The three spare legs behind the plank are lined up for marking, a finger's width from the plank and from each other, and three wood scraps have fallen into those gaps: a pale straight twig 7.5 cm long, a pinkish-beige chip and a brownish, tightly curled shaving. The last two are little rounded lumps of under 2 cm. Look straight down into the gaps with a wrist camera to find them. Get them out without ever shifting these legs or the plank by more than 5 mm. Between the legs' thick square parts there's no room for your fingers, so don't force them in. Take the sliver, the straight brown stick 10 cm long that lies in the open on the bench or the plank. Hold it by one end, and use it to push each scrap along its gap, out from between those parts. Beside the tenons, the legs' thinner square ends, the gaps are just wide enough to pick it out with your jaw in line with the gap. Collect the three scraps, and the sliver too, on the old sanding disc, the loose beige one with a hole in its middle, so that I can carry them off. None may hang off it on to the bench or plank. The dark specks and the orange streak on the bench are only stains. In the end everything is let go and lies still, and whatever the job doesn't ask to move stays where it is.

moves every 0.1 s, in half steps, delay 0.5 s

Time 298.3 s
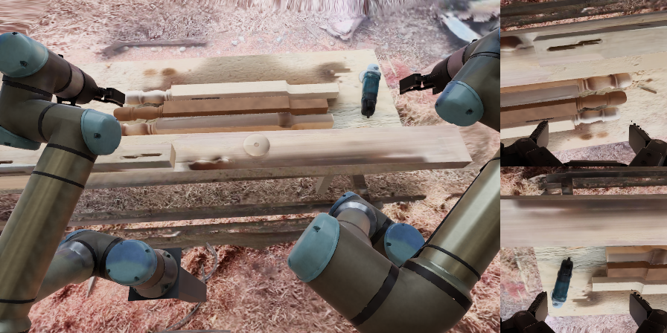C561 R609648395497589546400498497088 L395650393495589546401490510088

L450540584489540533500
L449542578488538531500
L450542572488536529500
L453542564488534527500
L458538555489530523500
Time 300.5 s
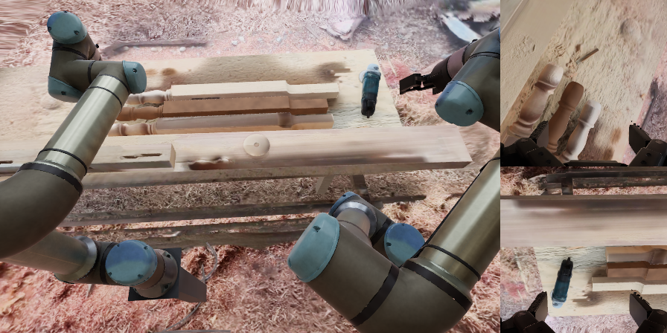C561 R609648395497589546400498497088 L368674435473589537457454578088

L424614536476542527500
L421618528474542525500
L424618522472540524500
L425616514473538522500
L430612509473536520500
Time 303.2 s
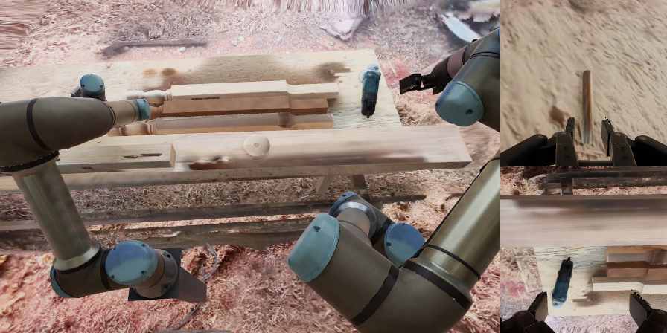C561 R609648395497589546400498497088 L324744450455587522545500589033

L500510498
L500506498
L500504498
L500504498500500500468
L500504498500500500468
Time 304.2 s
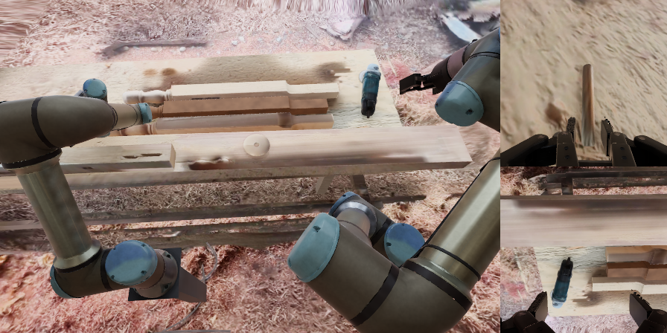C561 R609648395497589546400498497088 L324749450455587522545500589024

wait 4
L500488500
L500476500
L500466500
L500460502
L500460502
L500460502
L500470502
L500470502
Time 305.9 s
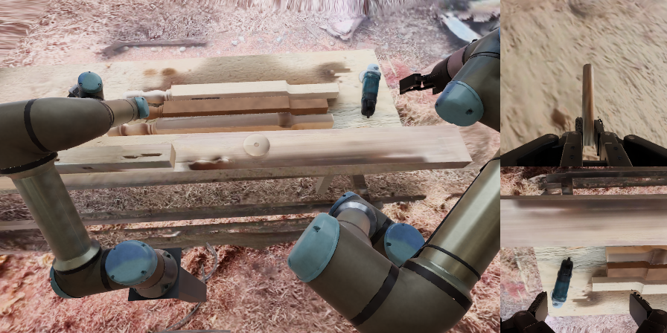C561 R609648395497589546400498497088 L324741450455587522545500589015

L500468502
L500480502
L500490502
L500494502
L500494502
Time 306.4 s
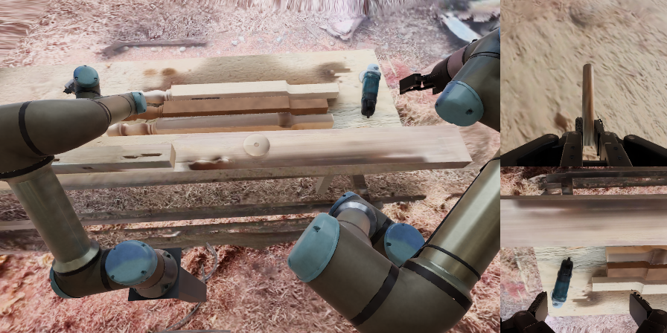C561 R609648395497589546400498497088 L324734450455587522545500589015

L500494500
hold
hold
hold
hold
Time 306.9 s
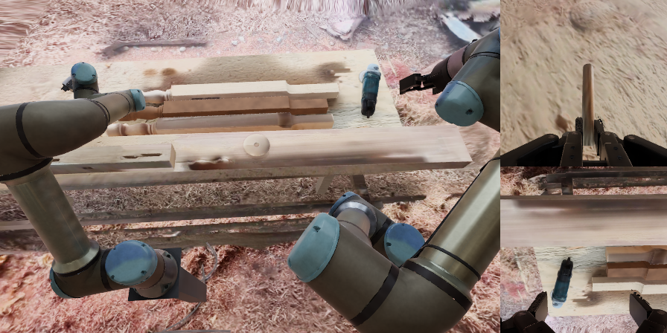C561 R609648395497589546400498497088 L324731450455587522545500589015

L511500508500500498490
L541492528501498490490
L585480558505496478490
L632466581507492467490
L675450593506488458490
L712430590503484450490
L741412580497480445490
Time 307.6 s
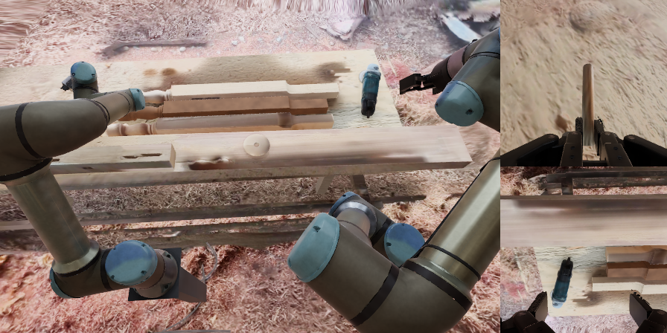C561 R609648395497589546400498497088 L325731451456587522545500589015

L762394558492478442490
L774378536486474443490
L772366507479474447490
L759360483472474452490
L737360462470476457490
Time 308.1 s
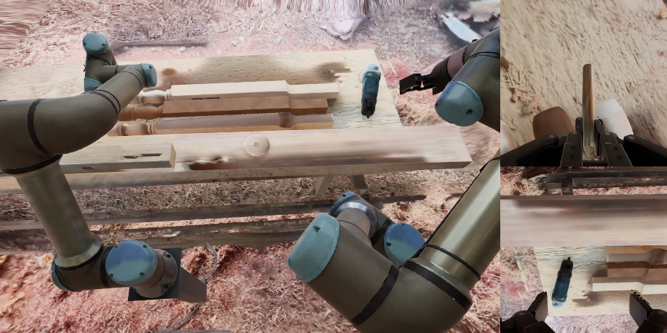C561 R609648395497589546400498497088 L360721468482596522534485593015

L707368450469476463490
L671386447472480472490
L627410455477484479490
L577442468486492488490
L534472485495496495490
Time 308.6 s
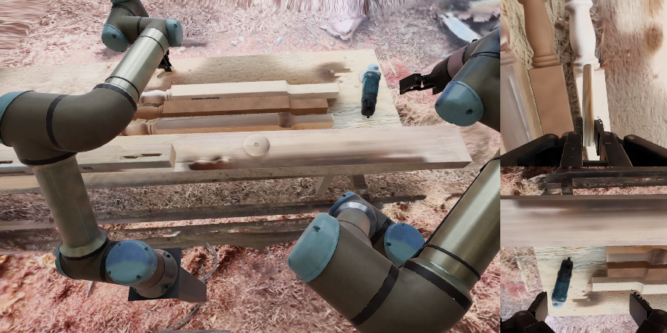C561 R609648395497589546400498497088 L421693472520598508509491599015

L509492495
hold
hold
hold
hold
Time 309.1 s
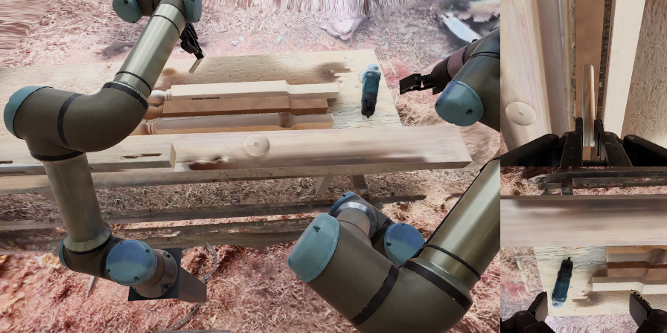C561 R609648395497589546400498497088 L452672462537593494496508600015

hold
hold
hold
L503506505500500498490
L514522516501498490490
L528546528502498482490
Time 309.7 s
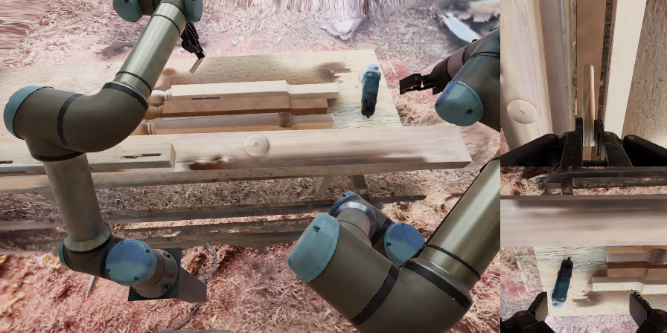C561 R609648395497589546400498497088 L453671462537593494496508600015

L541574540502496474490
L546590545504496468490
L549598543505496464490
L546598535505498460490
L541594524505498460490
L533588513505500460490
L526576502507500467490
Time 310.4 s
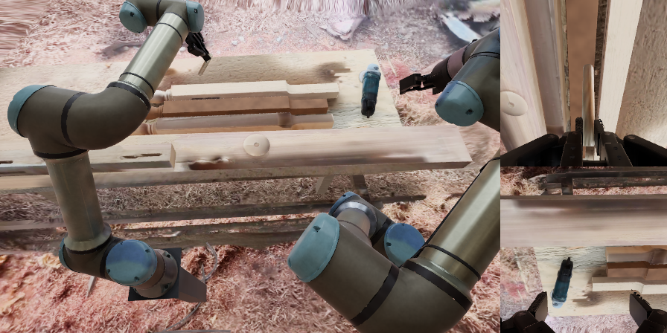C561 R609648395497589546400498497088 L457677466546589496496507600015

L517562494506502471490
L511546491503500476490
L505530493502500484490
L503516496499500494490
L498508500
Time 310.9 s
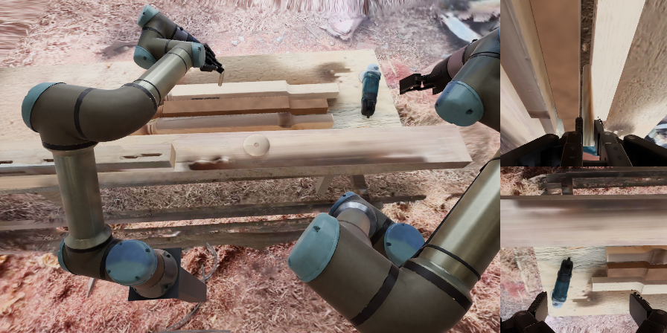C561 R609648395497589546400498497088 L468699473572569501496503600015

L498506502
L498504502
L498504500
hold
hold
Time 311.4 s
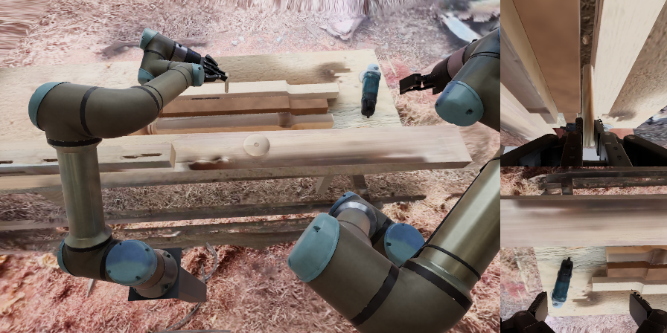C561 R609648395497589546400498497088 L471707472581559503496500600015

hold
hold
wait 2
L502510500
L504518501
L504528501
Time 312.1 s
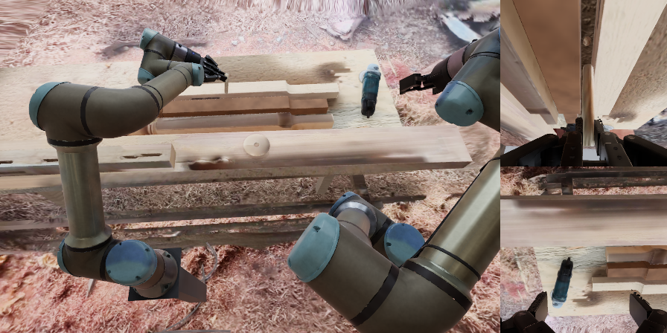C561 R609648395497589546400498497088 L470707472581559502496501600015

L504532499
L502534498
L502534498
L502534500
L502532500
L502532500
L502532498
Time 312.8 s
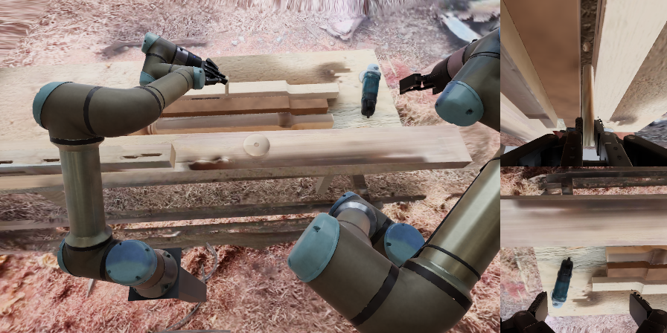C561 R609648395497589546400498497088 L470712472581559502496501600015

L502534498
L502534498
L502534500
L502532500
L504524501
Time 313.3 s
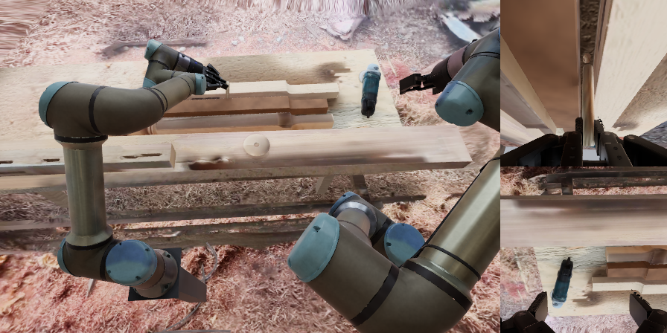C561 R609648395497589546400498497088 L471719472581559502496501600015

L506518499
L510512499
L514508498
L524504499
L530502500
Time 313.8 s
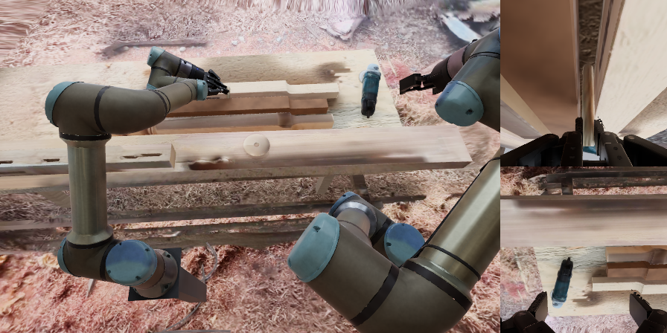C561 R609648395497589546400498497088 L471727472581559502496501600015

L534502501
L534500503
L536498503
L536498503
L534498503
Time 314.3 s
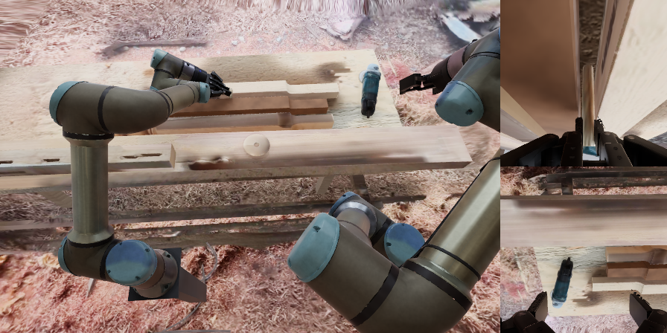C561 R609648395497589546400498497088 L474729472581559502496501600015

L526500504
L526500504
L530500502
L536498503
L536498503
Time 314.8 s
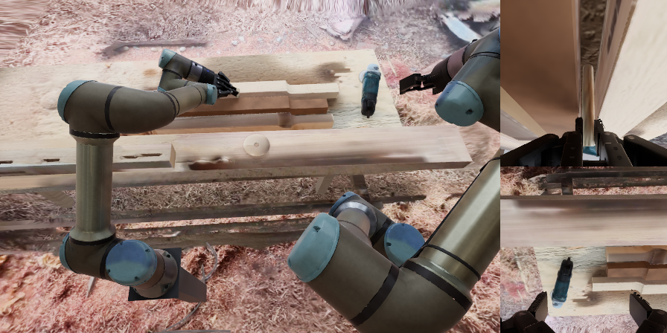C561 R609648395497589546400498497088 L481729472581559502496502600015

L534498503
L534500503
L534500503
L526498502
L526498502
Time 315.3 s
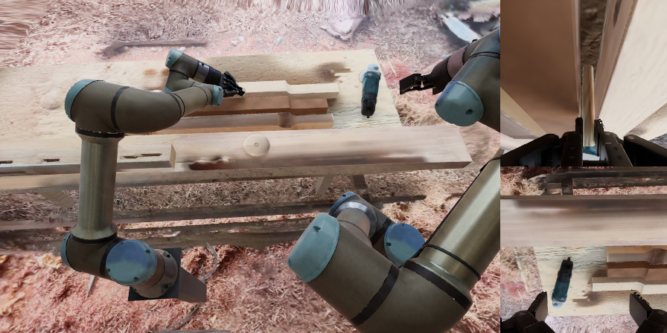C561 R609648395497589546400498497088 L488729473581559502496502600015

L530498502
L536498503
L536500503
L534500503
L536500503
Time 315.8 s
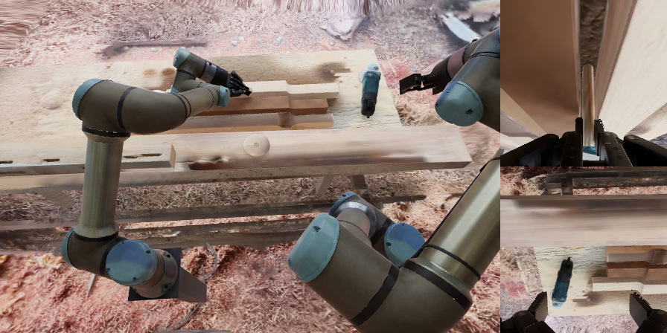C561 R609648395497589546400498497088 L494729473581559502496502600015

L534498503
L526498502
L526498502
L530498502
L536498503
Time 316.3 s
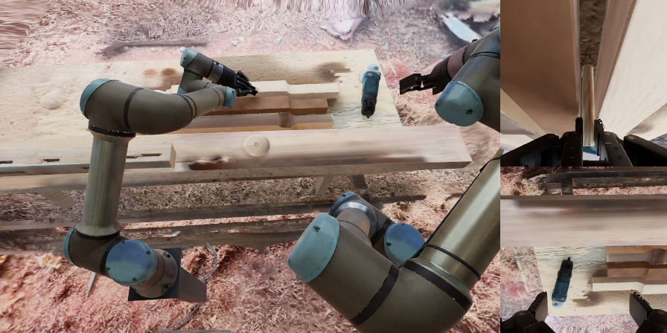C561 R609648395497589546400498497088 L502729473581559502496502600015

L536498503
L534500503
L536500503
L534498501
L528498502
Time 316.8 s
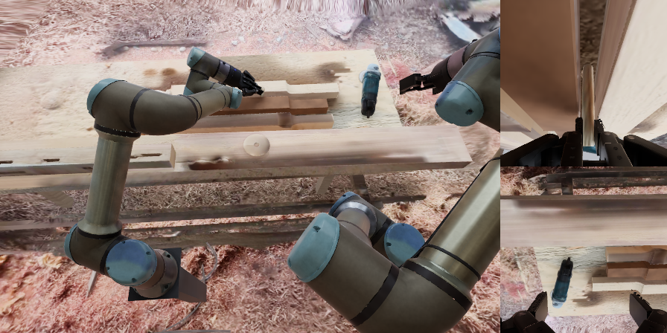C561 R609648395497589546400498497088 L508729473581559502496502600015

L526498502
L528500502
L534498501
L536498503
L536498503
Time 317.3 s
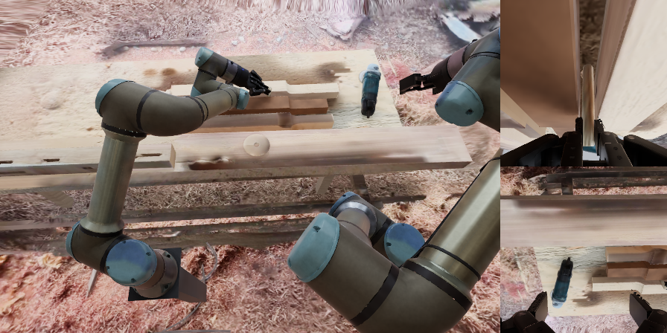C561 R609648395497589546400498497088 L515729474581559502496502600015

L536498503
L534498501
L526498502
L526500502
L530498502
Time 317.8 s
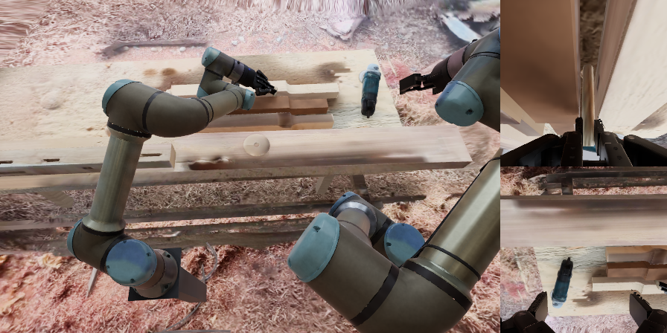C561 R609648395497589546400498497088 L522729474581559502496502600015

L536498503
L536498503
L534500503
L536498501
L536498501
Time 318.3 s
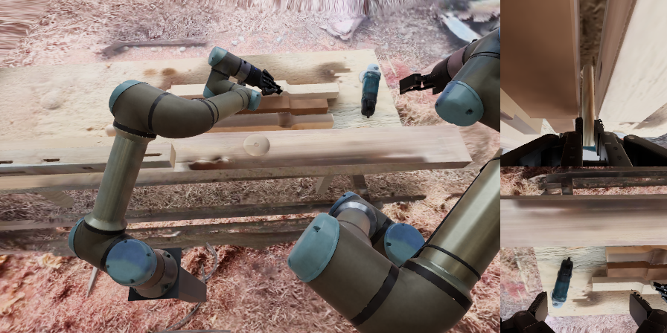C561 R609648395497589546400498497088 L528729474581559502496502600015

L528498502
L526498502
L528498502
L536498501
L536500501
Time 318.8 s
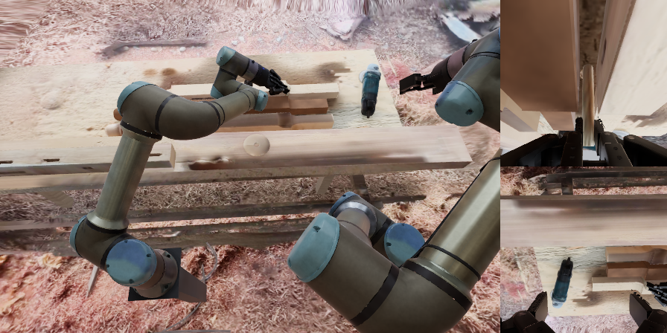C561 R609648395497589546400498497088 L536729474581559502496502600015

L534500501
L534500501
L534500503
L528500502
L522500501
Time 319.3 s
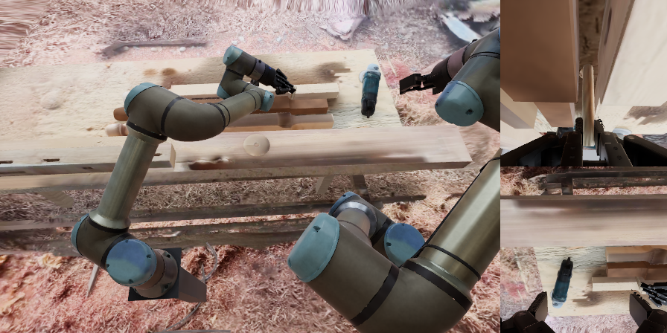C561 R609648395497589546400498497088 L542729475581559502496501600015

L518500498
L512496500
L502490498
L498480500
L498468500
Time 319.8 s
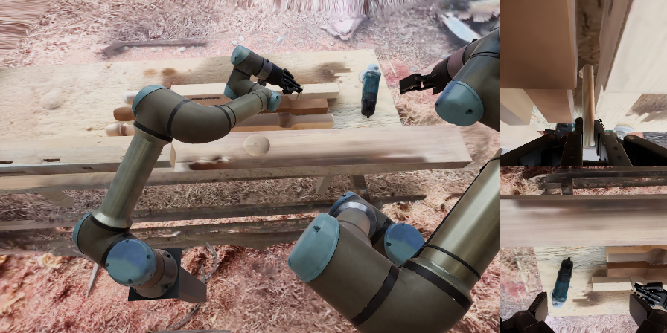C561 R609648395497589546400498497088 L549729475581559502496501600015

L498462502
L498458502
L498458502
L500458500
L500458500
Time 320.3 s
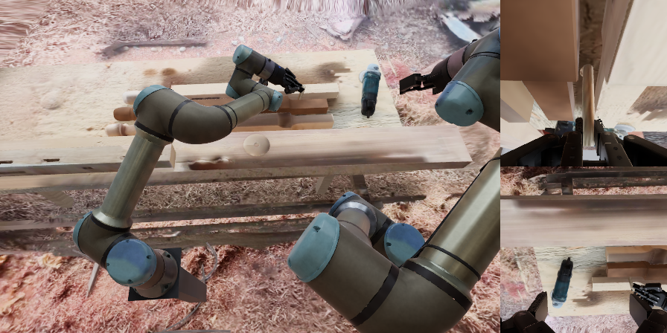C561 R609648395497589546400498497088 L551728475581559502496502600015

L500470500
L500470500
L500468502
L500458502
L498458502
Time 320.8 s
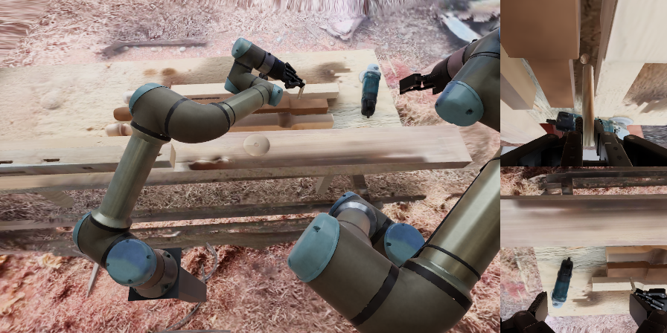C561 R609648395497589546400498497088 L550720475581559502496502600015

L498458500
L498458500
L500458500
L500470500
L500482500
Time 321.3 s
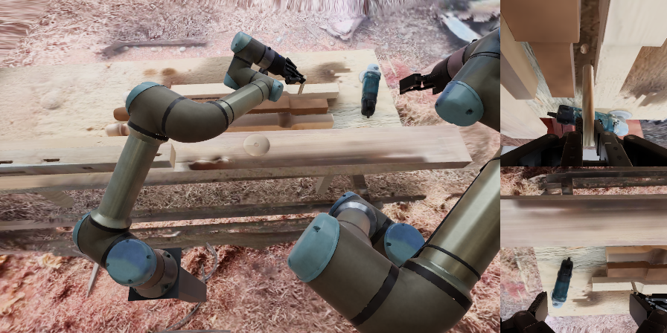C561 R609648395497589546400498497088 L550714475581559502496502600015

L500490500
L500490500
L500494500
hold
hold
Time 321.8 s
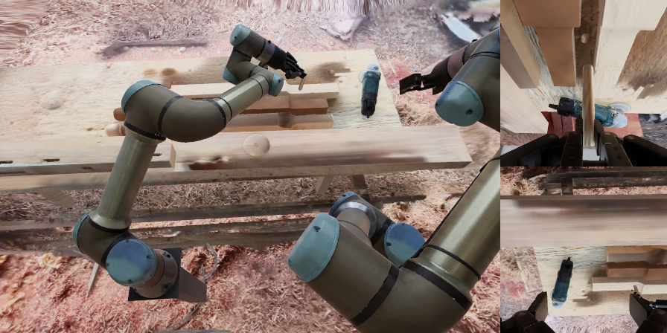C561 R609648395497589546400498497088 L550708475581559502496502600015

hold
L486498498
L449498491
L396500480
L350500463502500502490
L322500443
L311500421
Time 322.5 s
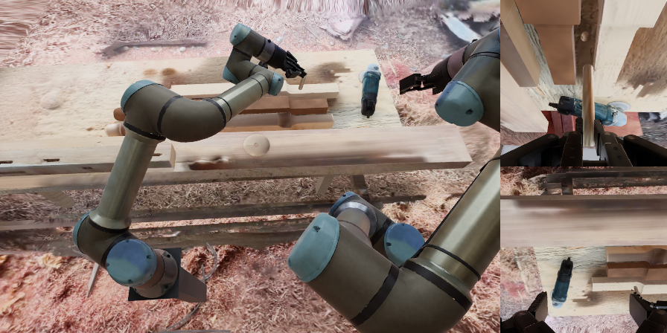C561 R609648395497589546400498497088 L550707475581559502496501600015

L317504408
L337504405500500498490
L372506416
L419504442
L465502473
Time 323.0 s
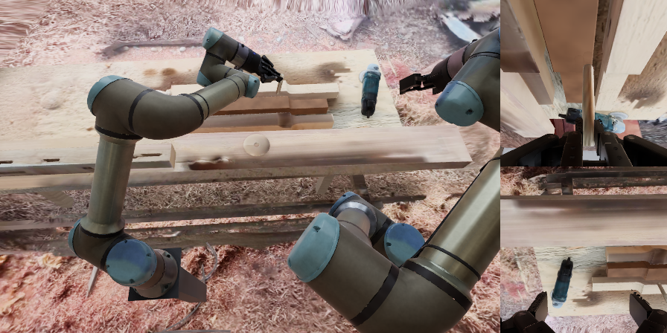C561 R609648395497589546400498497088 L521707467580560502496501600015

L493500495
hold
hold
hold
L502514500
